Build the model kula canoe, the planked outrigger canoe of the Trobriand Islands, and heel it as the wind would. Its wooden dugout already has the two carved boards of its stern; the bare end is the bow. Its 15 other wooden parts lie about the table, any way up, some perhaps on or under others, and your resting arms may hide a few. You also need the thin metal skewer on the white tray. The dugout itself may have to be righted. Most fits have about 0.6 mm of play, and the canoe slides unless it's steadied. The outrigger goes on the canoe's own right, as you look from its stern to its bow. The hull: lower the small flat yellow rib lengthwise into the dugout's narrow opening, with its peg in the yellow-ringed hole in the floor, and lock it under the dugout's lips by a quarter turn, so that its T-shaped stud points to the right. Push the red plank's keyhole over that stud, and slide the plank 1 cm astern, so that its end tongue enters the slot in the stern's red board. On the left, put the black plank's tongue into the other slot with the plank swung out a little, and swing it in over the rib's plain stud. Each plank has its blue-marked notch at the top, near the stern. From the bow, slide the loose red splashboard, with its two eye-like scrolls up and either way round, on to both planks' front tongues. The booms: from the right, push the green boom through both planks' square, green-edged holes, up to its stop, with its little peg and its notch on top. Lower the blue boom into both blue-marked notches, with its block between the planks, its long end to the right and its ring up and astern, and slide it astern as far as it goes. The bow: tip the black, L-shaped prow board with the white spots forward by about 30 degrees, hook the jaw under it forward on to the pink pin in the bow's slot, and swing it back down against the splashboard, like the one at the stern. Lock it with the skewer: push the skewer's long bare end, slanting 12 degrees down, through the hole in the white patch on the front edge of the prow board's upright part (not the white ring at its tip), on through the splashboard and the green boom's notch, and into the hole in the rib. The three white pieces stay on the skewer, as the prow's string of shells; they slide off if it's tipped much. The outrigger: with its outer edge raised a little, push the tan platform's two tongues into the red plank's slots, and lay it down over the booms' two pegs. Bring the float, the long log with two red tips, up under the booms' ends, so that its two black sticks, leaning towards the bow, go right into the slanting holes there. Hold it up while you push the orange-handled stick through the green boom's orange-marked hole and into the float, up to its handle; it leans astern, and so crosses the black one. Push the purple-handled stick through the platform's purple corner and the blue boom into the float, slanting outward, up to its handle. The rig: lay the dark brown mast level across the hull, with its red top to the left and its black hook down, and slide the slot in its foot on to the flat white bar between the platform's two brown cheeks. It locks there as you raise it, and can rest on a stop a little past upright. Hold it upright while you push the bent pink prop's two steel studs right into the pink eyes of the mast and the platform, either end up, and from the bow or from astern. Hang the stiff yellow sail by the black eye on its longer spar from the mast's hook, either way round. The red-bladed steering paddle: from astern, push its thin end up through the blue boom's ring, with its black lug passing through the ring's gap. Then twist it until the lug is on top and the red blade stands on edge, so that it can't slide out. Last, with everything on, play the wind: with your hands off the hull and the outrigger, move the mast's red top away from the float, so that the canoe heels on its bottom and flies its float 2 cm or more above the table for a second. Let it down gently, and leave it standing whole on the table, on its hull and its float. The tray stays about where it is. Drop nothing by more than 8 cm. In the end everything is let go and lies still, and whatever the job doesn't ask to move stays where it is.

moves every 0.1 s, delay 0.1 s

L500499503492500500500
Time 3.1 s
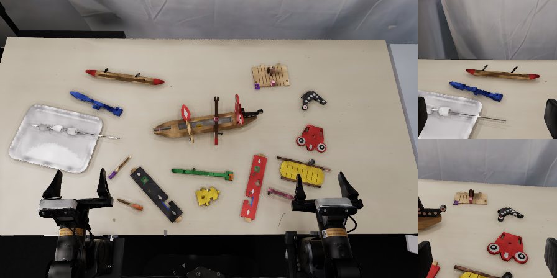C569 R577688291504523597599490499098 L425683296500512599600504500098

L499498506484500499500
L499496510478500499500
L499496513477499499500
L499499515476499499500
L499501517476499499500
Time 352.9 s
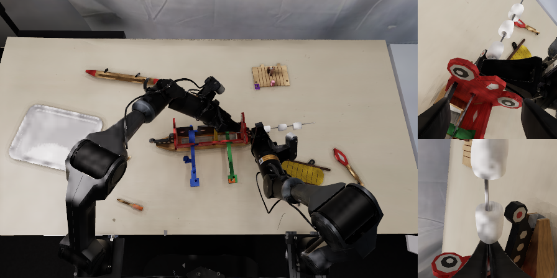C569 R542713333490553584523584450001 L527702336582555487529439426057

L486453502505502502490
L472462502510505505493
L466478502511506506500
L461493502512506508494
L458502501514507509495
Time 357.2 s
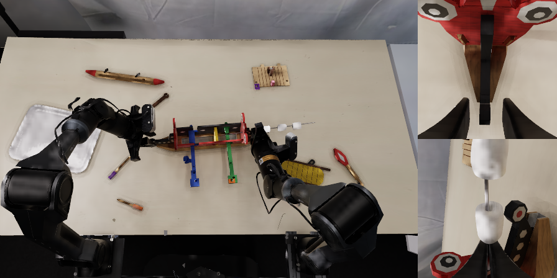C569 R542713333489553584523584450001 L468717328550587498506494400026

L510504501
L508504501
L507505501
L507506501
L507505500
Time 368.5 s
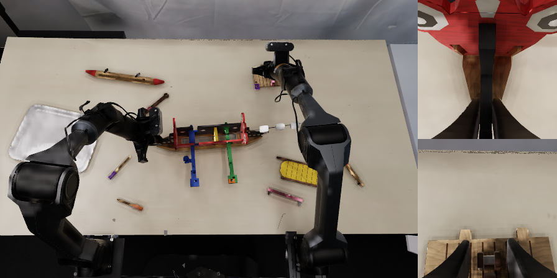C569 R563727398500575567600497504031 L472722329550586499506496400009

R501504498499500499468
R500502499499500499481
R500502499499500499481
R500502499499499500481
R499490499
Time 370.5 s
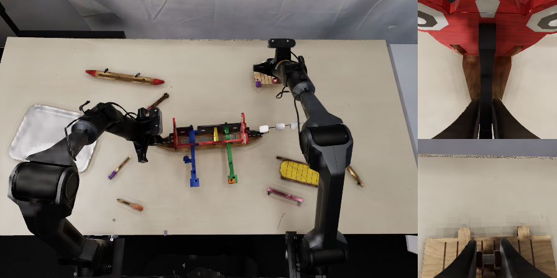C569 R563722398500576565600497504019 L472722329550586499506496400009

hold
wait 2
R500478492
R500455486
R487446476498500500490
R473449469497499501490
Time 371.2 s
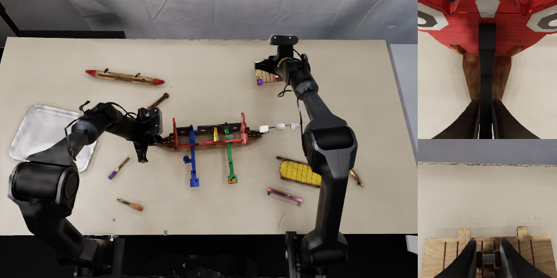C569 R563713396500575566600497504019 L472722329550586499506496400009

R463470467495498501490
R459487467493497501490
R461496469493498500490
R473500477494499500490
R475499478495499500490
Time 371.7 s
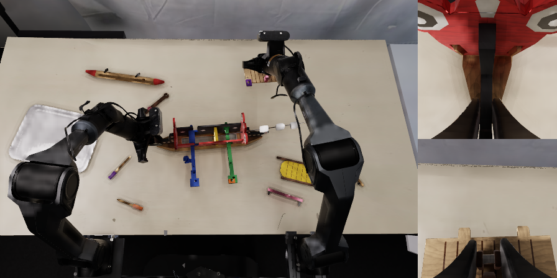C569 R550700385496577564600499507019 L472722329550586499506496400009

R473498475495499499490
R467497470494499499490
R474499477495499499490
R475499475495499499490
R475499472495500499490
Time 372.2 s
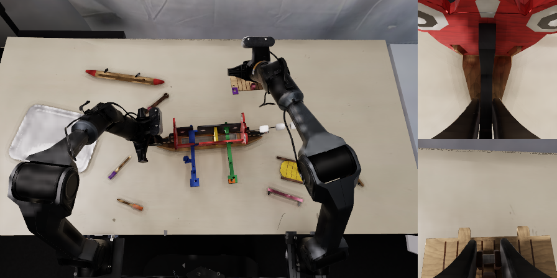C569 R538697376494580560600500509019 L472722329550586499506496400009

R473498467494500499490
R478499474496500499490
R479498472496500498490
R479498469496500498490
R477498464495500498490
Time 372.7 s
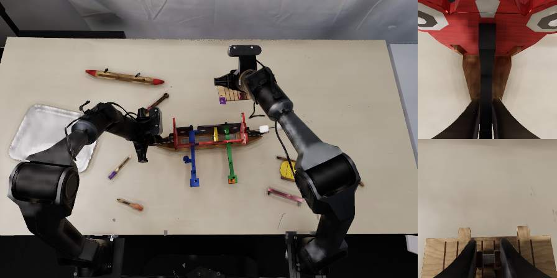C569 R528694366494582557600501509019 L472722329550586499506496400009

R482499472496500498490
R484499471496500497490
R484498467497501497490
R482497461496501497490
R486498470497501497490
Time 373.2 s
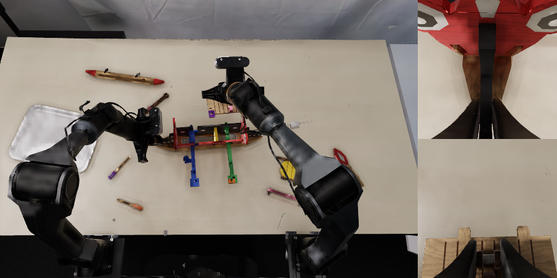C569 R520691354494584554599501510019 L472722329550586499506496400009

R488497469497501497490
R490497465498501497490
R488496459498501497490
R491498469498501497490
R493498468498502497490
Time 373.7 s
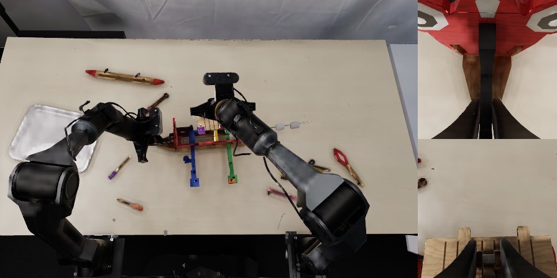C569 R513688340494584553599500511019 L472722329550586499506496400009

R496497465499503496490
R495496458499503496490
R497497468500502496490
R498505468501503497490
R501512466502504496490
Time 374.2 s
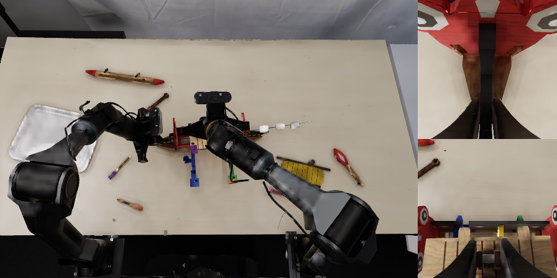C569 R509685326495584553600499510019 L472722329550586499506496400009

R501515462502504496490
R501525474502503497490
R502534487502503497490
R503537496502502498490
R500529499
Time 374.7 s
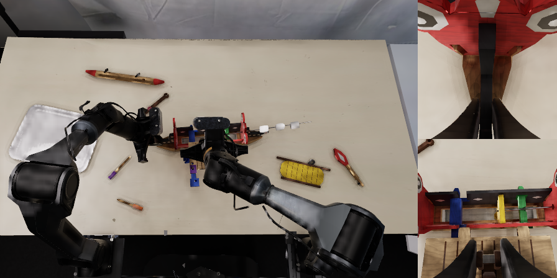C569 R509693315499583556600497506019 L472722329550586499506496400009

R499527499
R500525499
R501525498
R501520498500500497490
R501518498499500497490
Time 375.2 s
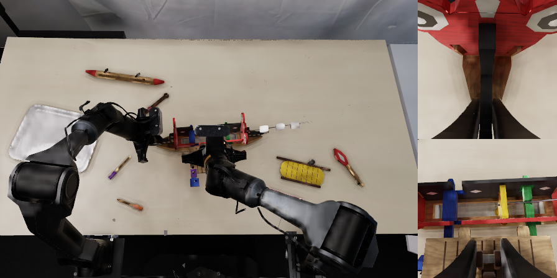C569 R509702314498582557600498505019 L472722329550586499506496400009

R501516498499499497490
R502516498499499497490
R503516498500499497490
R503516498500500497490
R503516498499500497490
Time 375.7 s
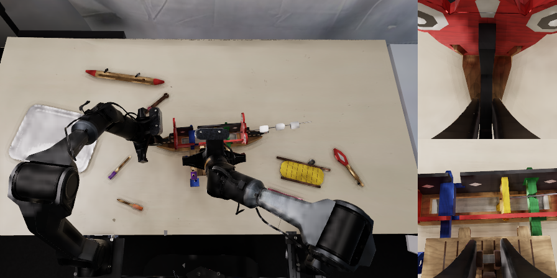C569 R509706314497583556600499506019 L472722329550586499506496400009

R502514498499500497490
R502511498500500497490
R502508499500500496490
R502507499500500496490
R502507499500499496490
